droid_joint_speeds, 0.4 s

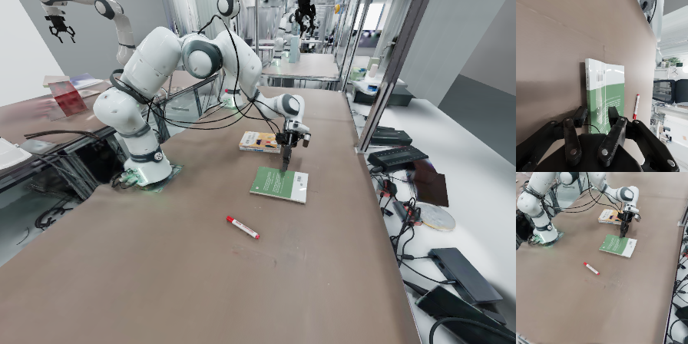R joints 25 50 8 -84 -45 100 54, 593 161 36, 0 -72 -69, 0 -69 72, 46. Camera 649 -514 580, -20 74 -64, 96 27 0

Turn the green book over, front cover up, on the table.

[-0.03, -0.04, -0.01, -0.07, -0.02, 0.05, 0.00, 0.30]
